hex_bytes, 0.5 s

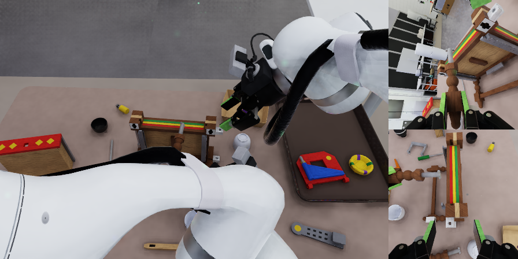R 77 549 484, -63 77 6, 11 1 99, 64. L -38 562 364, -49 31 81, 49 87 -4, 25. Camera 743, 0 78 63, 100 0 0

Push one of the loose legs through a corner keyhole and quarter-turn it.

80280F83C7E680F7E44535E17489449C97C09FDFFF
